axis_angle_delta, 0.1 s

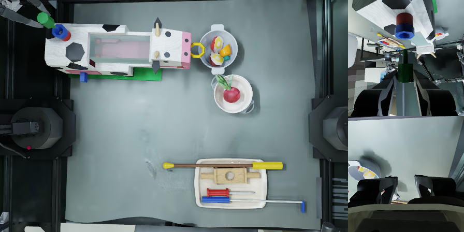R 373 -277 144, -49 19 -85, -10 -98 -16, 27. L 252 333 284, -43 -76 -49, 87 -49 0, 24. Camera 9 3 859, 3 5 -100, 0 -100 -5

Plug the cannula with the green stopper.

right position: 0.0 0.0 0.0; gripper: 2.7
left position: 0.0 -0.1 -0.9; rotation: -0.84 0.40 -0.36 1.1; gripper: 0.0
